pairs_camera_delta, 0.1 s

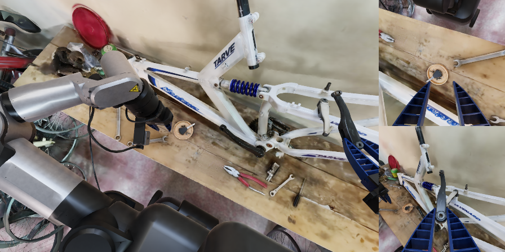R 304 35 347, -20 -66 72, 97 -23 6, 18. L -94 7 679, 23 46 86, -96 -4 28, 41. Camera 809, 0 -31 -95

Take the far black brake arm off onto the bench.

R: position x=-18 y=+50 z=+16 rotation rx=+3.9 ry=-7.5 rz=-13.3 grip=-18 | L: position x=+0 y=+0 z=+0 rotation rx=+0.0 ry=+0.1 rz=+0.0 grip=-1
